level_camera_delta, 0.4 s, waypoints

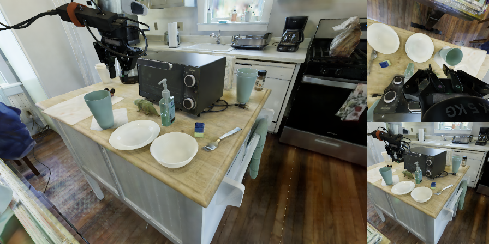R -208 147 503, -16 99 5, -92 -17 35, 42. Camera 350, -2 54 84, 100 4 0

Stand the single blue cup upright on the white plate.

R428524519500502496499
